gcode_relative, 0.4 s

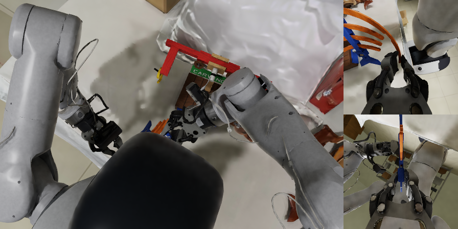R 263 79 228, -63 49 -61, -18 -85 -50, 16. L 166 174 124, -16 -84 -52, -98 19 -1, 5. Camera 122 -30 1221, 19 12 -97, 54 -84 0

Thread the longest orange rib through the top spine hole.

T1 G91 G1 X0.2 Y0.1 Z-0.3 A0.0 B-0.2 C-0.1 S0.0
T2 G91 G1 X0.0 Y-4.5 Z7.5 A1.0 B3.9 C2.4 S0.0
